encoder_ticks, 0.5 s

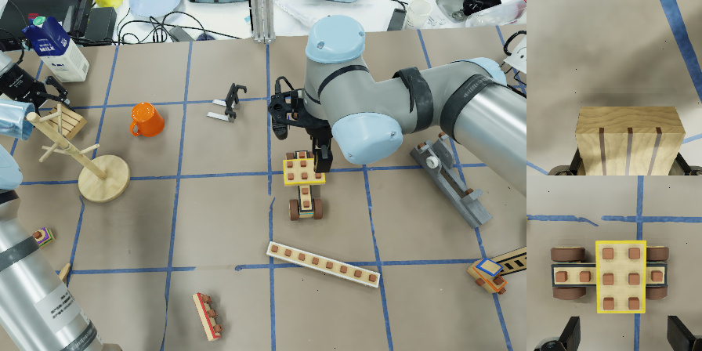R joints 104 -74 99 -114 -91 -77, 521 -108 157, -2 0 -100, 100 1 -2, 76. L joints -60 -147 -45 -105 76 -25, 713 559 50, -27 -43 -86, 85 -52 0, 69. Camera 177 -20 802, 42 4 -91, -2 -100 -5
3228,1201,3170,749,1017,1170,76,1367,370,1540,858,2910,1765,69

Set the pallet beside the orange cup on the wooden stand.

3228,1201,3170,749,1017,1170,76,1368,371,1540,858,2911,1766,29
